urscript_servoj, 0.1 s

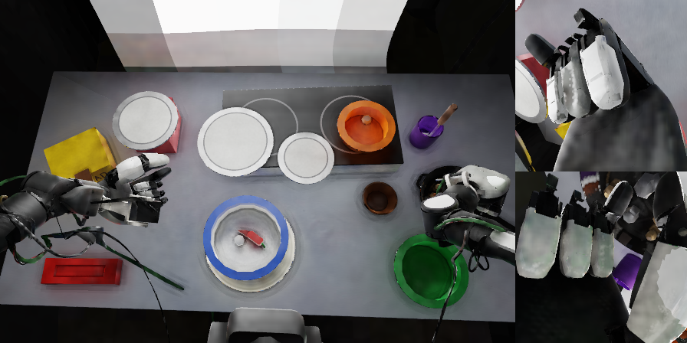R joints -53 -60 65 -69 -65 48, 380 -420 25, 15 13 -98, -66 75 0, 25, tips 44 98 66, 46 46 72, 26 75 5, 39 74 -10, 51 73 -28. L joints 34 -41 61 -20 39 -74, 440 212 144, 81 -56 -16, -13 9 -99, 24, tips 19 -97 76, 19 -46 77, 18 -73 13, 35 -73 3, 51 -72 -7. Camera 150 -8 870, 36 4 -93, 2 -100 -4
servoj([-0.9209, -1.0481, 1.1338, -1.1999, -1.1368, 0.8456]) # right
rq_move(189) # right
set_thumb([0.044, 0.098, 0.066]) # right
set_index([0.046, 0.046, 0.072]) # right
set_middle([0.026, 0.075, 0.005]) # right
set_ring([0.039, 0.074, -0.010]) # right
set_little([0.051, 0.073, -0.028]) # right
servoj([0.5937, -0.7200, 1.0573, -0.3573, 0.6860, -1.2858]) # left
rq_move(190) # left
set_thumb([0.019, -0.097, 0.076]) # left
set_index([0.019, -0.046, 0.077]) # left
set_middle([0.018, -0.073, 0.013]) # left
set_ring([0.035, -0.073, 0.003]) # left
set_little([0.051, -0.072, -0.007]) # left

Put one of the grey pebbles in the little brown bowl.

servoj([-0.9387, -1.0697, 1.1547, -1.2063, -1.1299, 0.8699]) # right
rq_move(173) # right
set_thumb([0.044, 0.097, 0.066]) # right
rq_move(179) # left
set_thumb([0.019, -0.096, 0.076]) # left
set_index([0.019, -0.047, 0.077]) # left
